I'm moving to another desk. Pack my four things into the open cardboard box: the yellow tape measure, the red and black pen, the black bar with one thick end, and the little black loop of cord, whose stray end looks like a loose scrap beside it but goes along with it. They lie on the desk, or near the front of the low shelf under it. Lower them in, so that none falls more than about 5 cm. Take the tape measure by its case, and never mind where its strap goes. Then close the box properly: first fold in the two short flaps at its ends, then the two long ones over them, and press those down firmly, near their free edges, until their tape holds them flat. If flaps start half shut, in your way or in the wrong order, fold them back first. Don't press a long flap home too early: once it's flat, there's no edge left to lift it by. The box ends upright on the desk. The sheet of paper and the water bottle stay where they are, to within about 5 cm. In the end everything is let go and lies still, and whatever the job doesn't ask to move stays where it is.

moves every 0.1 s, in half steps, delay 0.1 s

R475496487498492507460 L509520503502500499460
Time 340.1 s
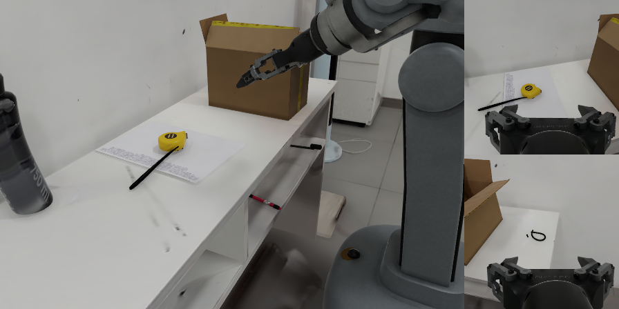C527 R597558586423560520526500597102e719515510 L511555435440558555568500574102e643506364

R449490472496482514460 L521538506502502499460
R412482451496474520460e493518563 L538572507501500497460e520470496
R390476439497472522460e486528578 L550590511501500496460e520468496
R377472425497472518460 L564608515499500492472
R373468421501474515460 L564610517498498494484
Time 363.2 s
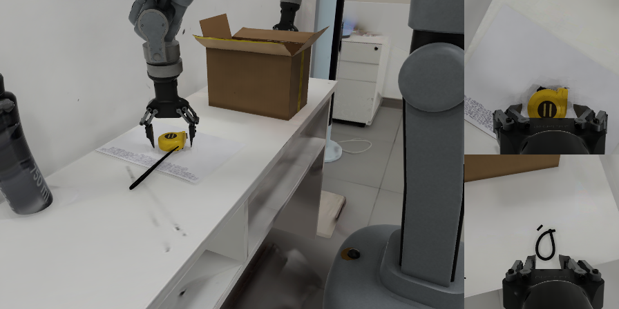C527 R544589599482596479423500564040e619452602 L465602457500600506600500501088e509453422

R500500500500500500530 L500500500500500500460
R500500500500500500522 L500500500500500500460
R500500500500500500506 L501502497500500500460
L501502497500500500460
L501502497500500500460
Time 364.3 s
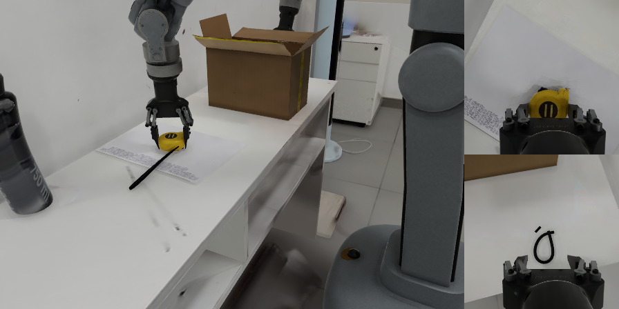C527 R542595597481596479424499565070e616456602 L465602457500600507600500501062e509453422

R494546489
R494530494
R496524495e498526501
R497512497e503518503
R500504500
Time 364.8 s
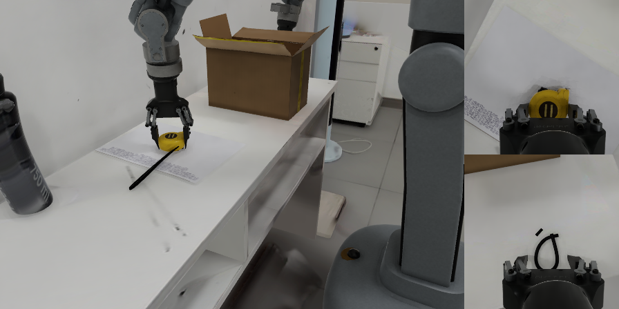C527 R541603594481596479425500566070e613462601 L465602457500600507600500501062e509453422

hold
R503500503
R503500503
hold
hold
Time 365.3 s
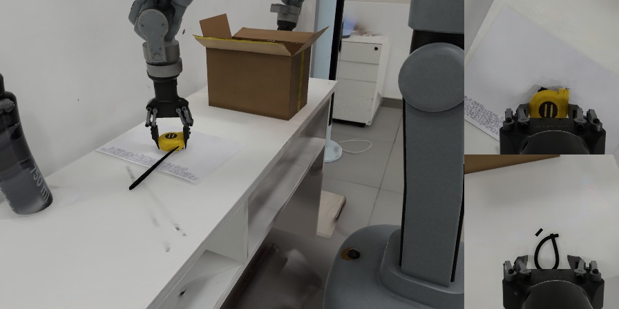C527 R541603595482596479425500566070e613463601 L465602457500600507600500501062e509452421

hold
R500500500500502500460 L507480508502496499490
R500498500500502500460 L513458519504494501490
R499498498500500500460 L521420544509490501490
R502502499500500500460 L527394563511486503490
R501502497499500498460 L536376577513484502490
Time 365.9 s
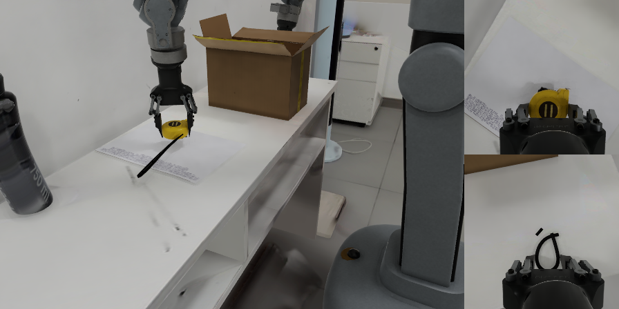C527 R540603595481596480425500566044e614463601 L468589463498599510600501509062e512443416

R501500497499500498460 L542372579515484501490
L543372581515484501490
L543372581513484502490
L544372584513482502490e541418497
L546374588514482504490e545414510
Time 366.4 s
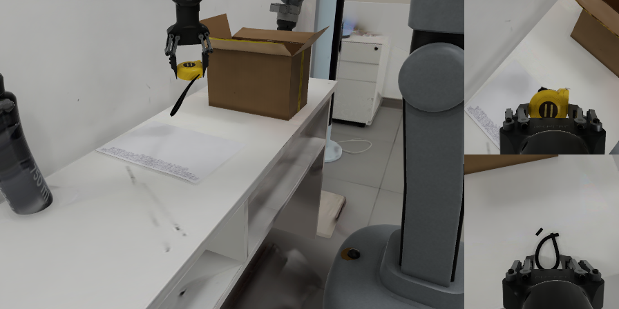C527 R540603595482596480425500567044e613463601 L478559482494597521596500527062e519425410

L549388591508482506490
L556400600508480506490
L564434618507478508490
L569466627504476511490e537442619
L570516618501478508490e524468644
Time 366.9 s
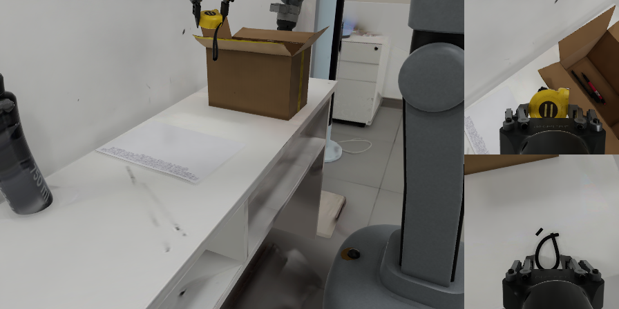C527 R541603595482596479425500566044e613463601 L492539508483595525587503549062e526413420

L556546602499478509490
L538556572497482505490
L529544556499488503490e469554548
L505518530501494502490e470542505
L506504517
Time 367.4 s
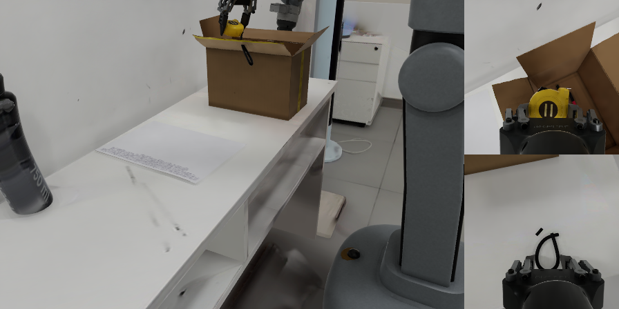C527 R541603595482596479425500566044e613463601 L502551524476595520580508560062e527414443

L497492509
L496492508
L498494507
L498494507
L499494504
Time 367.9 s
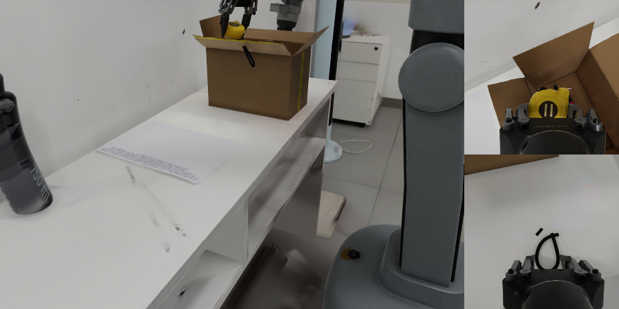C527 R541603595482596479425500566044e613462601 L502550525476595521580507560062e525416442

L499496503
hold
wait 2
R501476496499506503490 L507520515505498503490
R501452491497514505490 L514540529508496504490
R500410481493526511490 L530578541502488499490e459586535
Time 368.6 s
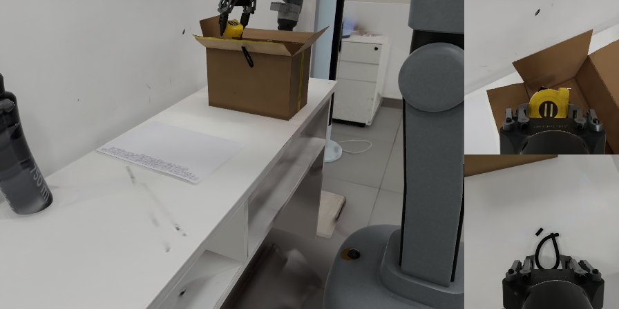C527 R541599595480596480429500570044e620460603 L501552529473593524578507562062e524421445

R501382470489532516490 L538600551501478496490e453618549
R498358461487536519490e641462527 L533612542499470485490
R499350452487540517490e647478519 L518610528494468483490
R490346438487542517490 L498610513493468484490e474628523
R486350431489542516490 L494612506494470483490e472642503
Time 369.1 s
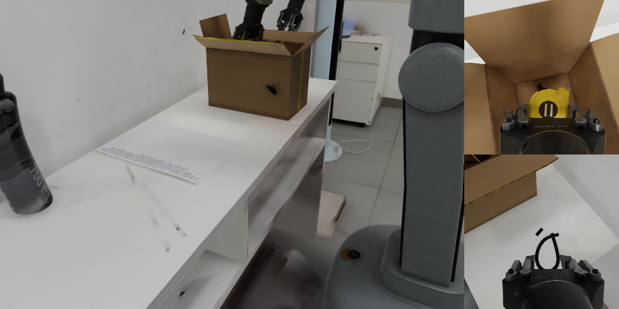C527 R542567588462591483459500591044e644451607 L508579537478596515563502578062e517445455

R478374413494536513490 L493598498494474483490
R471396398496532508490 L492578501494480487490
R473434404499522503490 L493554504496486493490e498578501
R475462422502514499490 L498544501496490493490e498572492
R486486458e462468493 L502524499498494494490
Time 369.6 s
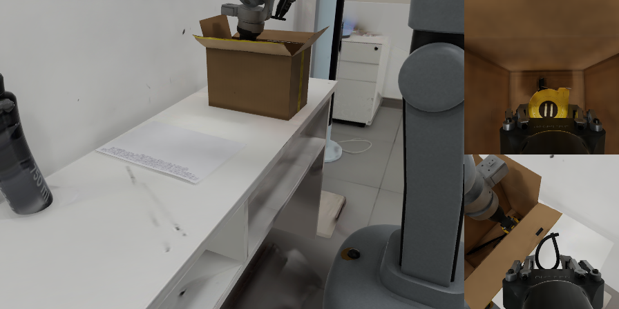C527 R537546569455589492487502599044e651448607 L507597537487599507550500587062e514467456

R494492481e484474495 L498508501
L501504497
R497498499 L503504497
R497498497 L503504497
R497498497 L503504497
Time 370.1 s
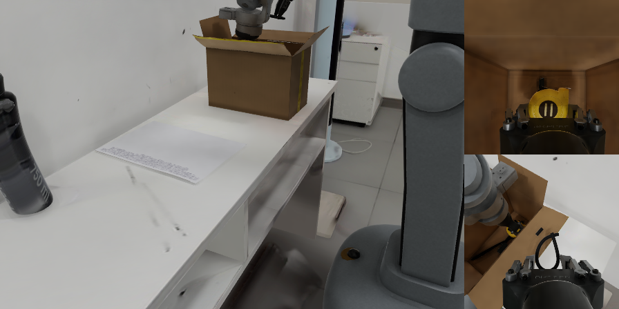C527 R536545567455589493487502599044e648445606 L506597537487599508548500588062e514471456

L503504497
L503504497
L503504497
L501504497
L501502497500500500514
L501502497500500500513
L507482496501500504511e491516473
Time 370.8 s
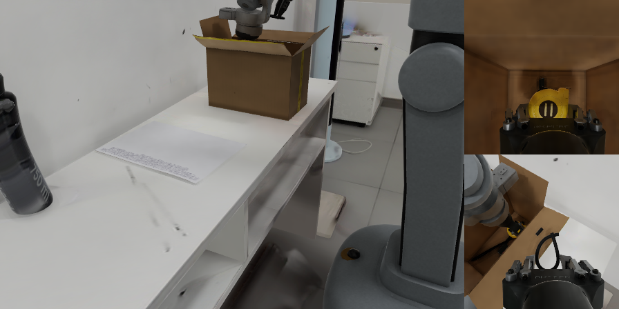C527 R536545567455589492487502599044e647444606 L507598537487599507548500588070e513470454

Re488460489 L511458494503500510500e487508460
Re484448484 L526430496508500510500
R504500505 L532412494511504513500
L530398495512504517500
Re486456483 L534400489512504517500e488462451
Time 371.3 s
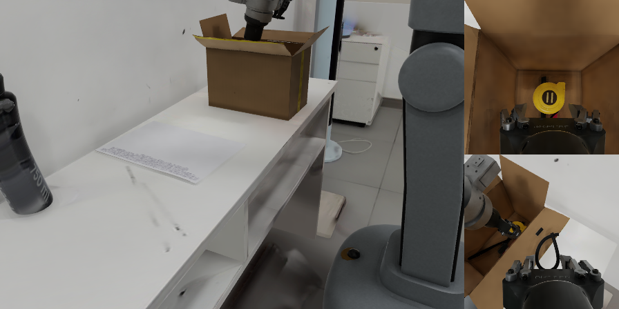C527 R536545566455589492487502599044e645438604 L509581534475596513547501588073e511466443

R500500500e478442478 L540408487518516515500e488470430
R498498501 L540416481525524513500
R494498481502506499490 L542430474529532512500
R488498462502510499490 L545440471529536512500
R479502429501512497490e415452467 L547448464530538509500
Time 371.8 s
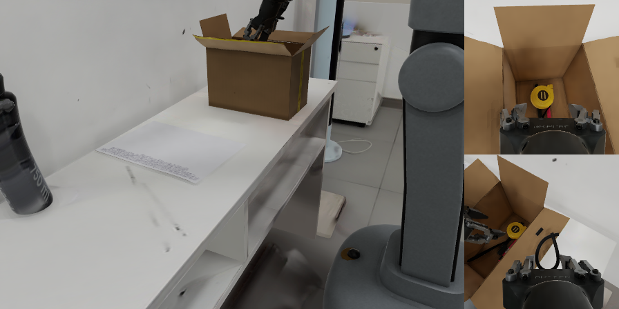C527 R534545563455589495491501600044e637433601 L516562529468586539565490576073e509459421

R473506416501516497490e391452458 L548446466532542508500
R469518405505518496490 L545450458530540509500e531484362
R471528404504522494490 L548448459533540510500e543490362
R475546403504522492490 L548450455533540510500
R473556416506526492490e373552451 L547454451533538510500
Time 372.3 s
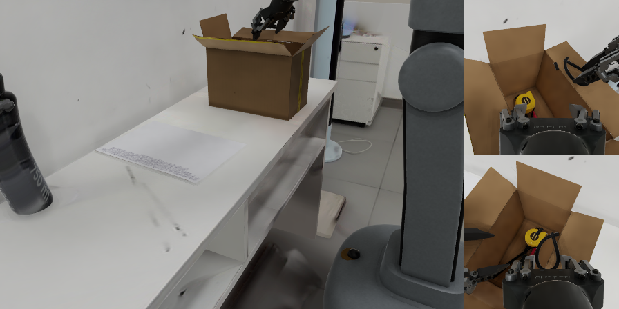C527 R528550539459591504509500600044e611432592 L526549520481566572589480542073e519457387

R479576435503528491490e390586464 L545456445535534510500
R486588444499528490490 L546458441535532512500
R495594466498528488490 L554466428537526515500
R498590480499524490490e453606486 L561470417540522519500
R501590497499524490490e480622504 L571500416531508517500
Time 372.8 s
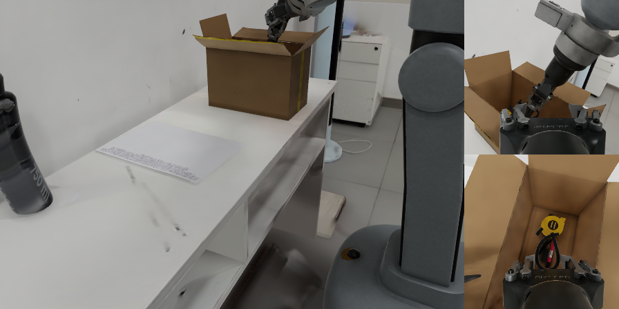C527 R525569525470595511530498595044e590452584 L540538504498536593599486508073e540463357

R510596497494524489490 L566524419523492518500
R507586502496520493490 L565536441513484515500
R506578504498516492490e505588496 L555544455504480511500
R505566509500514494490e513590500 L541530476500486506500
R504556505498514494490 L529520486498492501500
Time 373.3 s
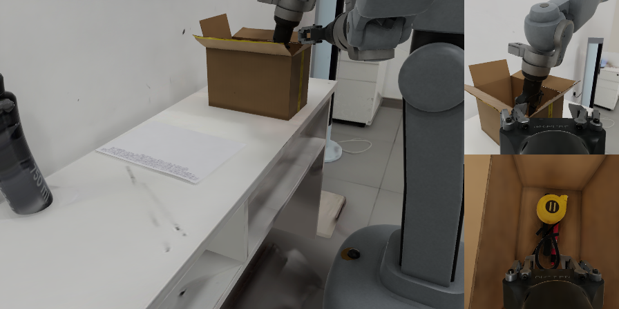C527 R528590524480597510544500590044e590476585 L553546489482525595598499519073e550466350

R499538504499508498490 L511506496
R497530505499506498490e504534494 L506502500e469494521
R497516505e505526496 Le475494519
R497508505 L501496502
R492500502
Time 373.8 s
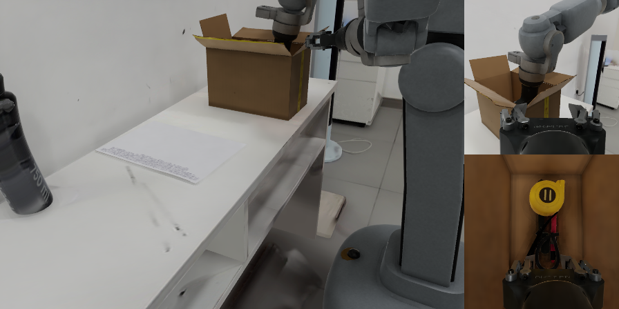C527 R529595524483598508548501588044e593487585 L555547488481526595598499520073e544465354

R493500504 L499496503
R495500504
R495500504
R496500501
hold
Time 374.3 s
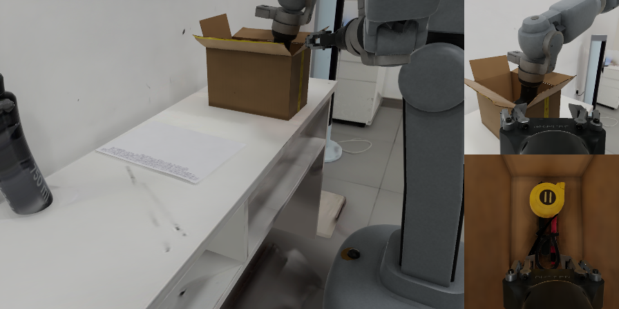C527 R529595524482598509548500588044e592486585 L554547489481525595598500520073e544465354

hold
hold
hold
hold
R500500500500500500515 L500500500500500500460
R500500500500500500515 L500500500500500500460
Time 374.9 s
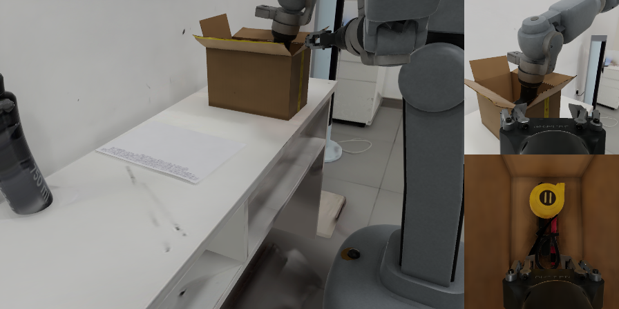C527 R529595524482598509548500588044e591486584 L554547489481525595598500520065e544465354

R500500500500500500513 L500500500500500500460
R500500500500500500505 L500500500500500500460
L500500500500500500467
L500500500500500500480
hold
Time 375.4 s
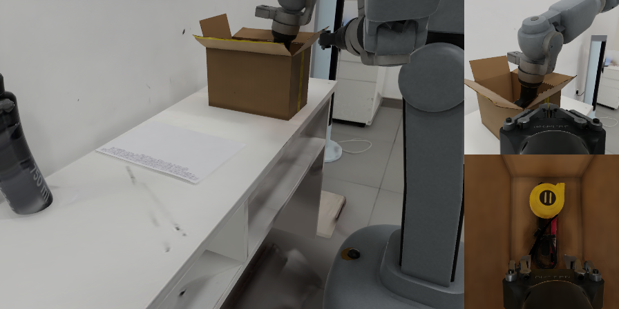C527 R529595524482598509548500588058e591485585 L554547489481525595598500520000e544465354

hold
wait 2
R491478505503500503500
R484454509504500507500
R474418511506500513500
R469398514507500515500e515472520
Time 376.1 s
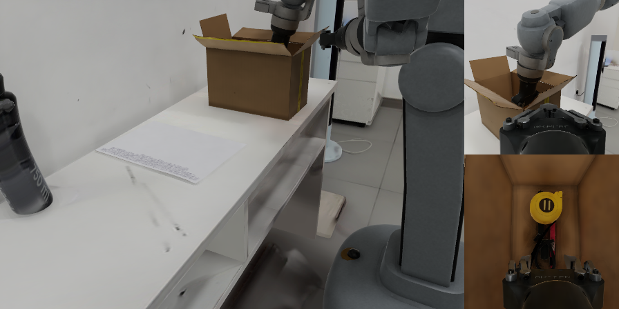C527 R526588527478597513549499587058e592481586 L554547489481525595598500520000e544465354

R466388517506494519500e523468524 Le488498508
R466388519505490522500 Le488498508
R468400531502476527500
R467410540500462532500
R478430556499456534500
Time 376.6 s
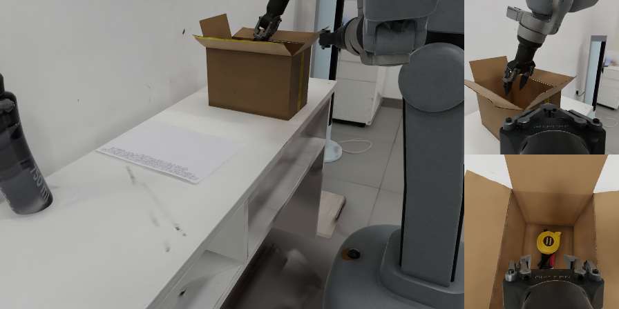C527 R516562533456589510533506594058e604472595 L554547489481525595598500520000e543465355

R483442558499454534500
R491456568498454532500e646498555
R488462573496452533500e642504542
R491474581493454532500
R487480590495456531500
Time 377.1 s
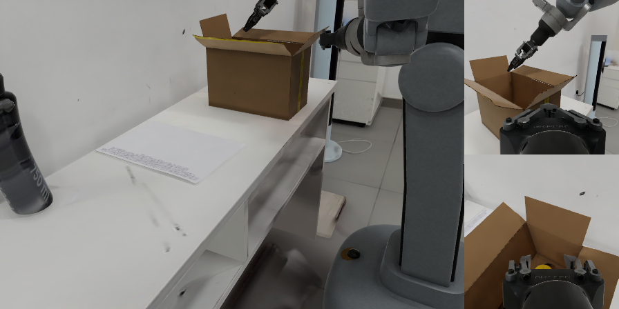C527 R510549546431569479484513598058e632469607 L554547489481525595598500520000e543465355

R482484592497456530500
R475488590495456531500
R466490583495454529500
R462498584496454527500
R456496571498458526500e424548485
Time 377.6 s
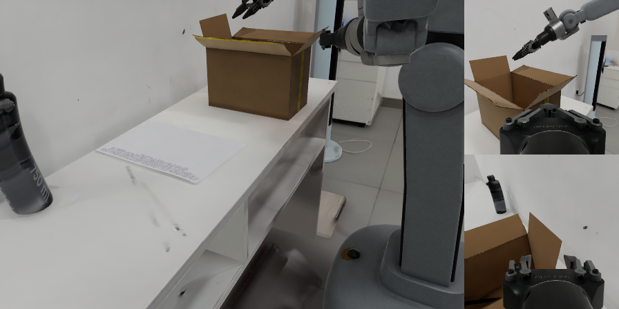C527 R504543562433547442439508578058e636471607 L554547489481525595598500520000e542465355

R456498565497464524500e410558477
R463498548495474518500
R471502539498482513500
R483502525500492506500
R490504514
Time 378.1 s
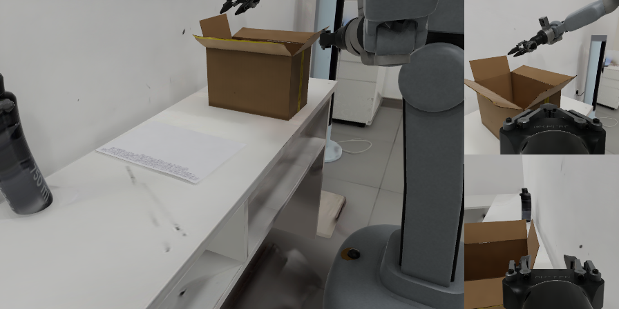C527 R497542571442536427421499562058e620479603 L554547489481525595598500520000e542465355

hold
hold
hold
R500500500500500500460 L494508521
R500500500500500500460 L490516541
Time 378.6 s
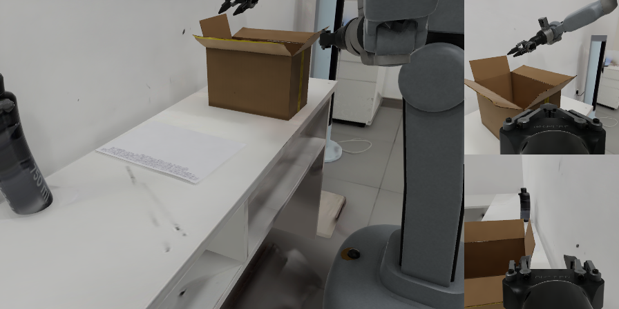C527 R497542572442536427421499562048e619480602 L553547490480525595598500521000e539465359

R499502498500500500460 L493518551
R498504494500500500472 L489518544
R482516472501498497484 L483498531e466498545
R469528451503496497500 L478484518e489480516
R465532438505494496500 L473478515
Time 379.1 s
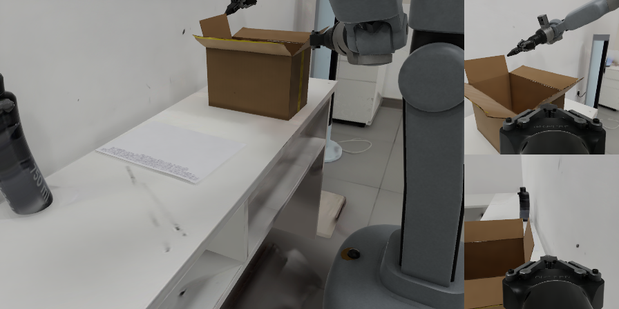C527 R493544567443537427421499561000e617481601 L550548499481525595598500520000e524466374

R471532444505494496500 L475480519
R495510464 L475486521496500499500
R516492478e525500511 L476490525491500499500
R531486486e542496520 L481492531487500498500
R531480479 L481496533484502497500e493482511
